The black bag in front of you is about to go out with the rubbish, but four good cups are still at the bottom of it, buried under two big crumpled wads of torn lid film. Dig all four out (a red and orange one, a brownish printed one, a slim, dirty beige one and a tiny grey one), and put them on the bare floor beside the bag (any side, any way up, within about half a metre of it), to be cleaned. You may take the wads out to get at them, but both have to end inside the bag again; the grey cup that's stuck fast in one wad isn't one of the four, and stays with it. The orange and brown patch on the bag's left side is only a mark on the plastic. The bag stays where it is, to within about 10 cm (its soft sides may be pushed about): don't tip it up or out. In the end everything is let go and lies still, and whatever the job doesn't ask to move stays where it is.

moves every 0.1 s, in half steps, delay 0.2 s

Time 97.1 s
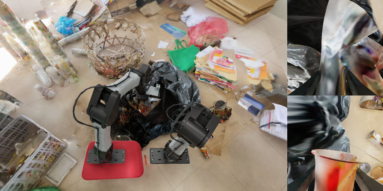C558 R580721339520588543589503454046 L506694367524597506489509401036

R589494508505518491500 L541550512505502506500
R597498505505520493500 L542550520511502505500
R611500504505524491500 L550560523511504505500
R591494506505520491500 L539548514507504505500
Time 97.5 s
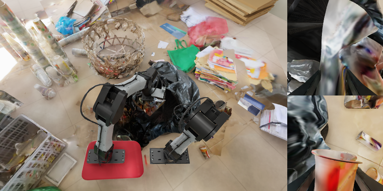C558 R591724339525588541583503444046 L514701370524597510486514402036

R591496504503520492500 L540550516509502505500
R601498503503522492500 L544548524512502505500
R614502500503526492500 L550556523512504505500
R594496499503522492500 L537550515507504505500
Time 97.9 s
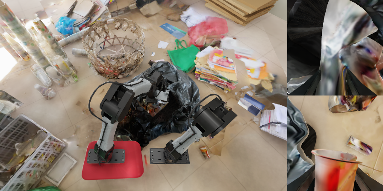C558 R603727339529588538577503436046 L521709372524596514483518403036

R592498496503522494500 L532552515507502505500
R598500495503524494500 L532554521506502503500
R612504492501528494500 L536564523506504501500
R588500492501524494500 L527556514
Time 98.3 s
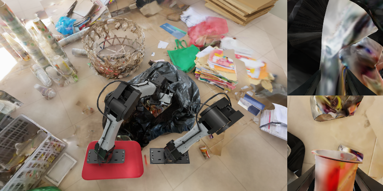C558 R615730339533587536570503428046 L526717373523596516479521404036

R587504490500524496500 L523560510
R593510487500524496500 L525560514502504502500
R607514486499528494500 L528570516502506502500
R585506486499522494500 L521558510500506504500
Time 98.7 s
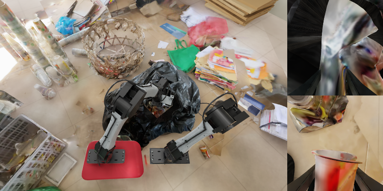C558 R628734338537588531560503420046 L530727376523596517478522405036

R573520487500520496500 L521562506500506502500
R571536489500518496500 L525564510500508500500
R575554485500520496500 L527576510500508500500
R561562484500516496500 L511578493495516507500
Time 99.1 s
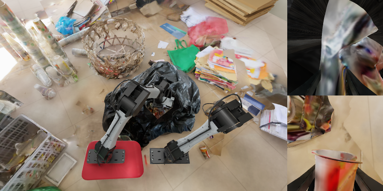C558 R637739338540588527553502416046 L532735377523596516477521405036

R553564489501514492500 L500574476491524509500
R543558492501510492500 L495562472489528511500
R535556493501508494500 L489556465487532511500
R533548493501506494500 L485550463487532511500
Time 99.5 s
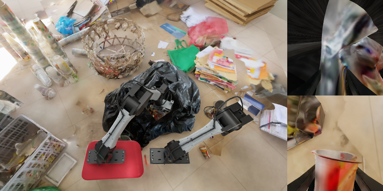C558 R642754337541588524548502412046 L531747376519598510469516406036

R536538495501506492500 L483546463489532511500
R536518495501504492500 L492534475493524507500
R536506495501504492500 L494532478493522507500
R538498495501504492500 L492530479493520507500
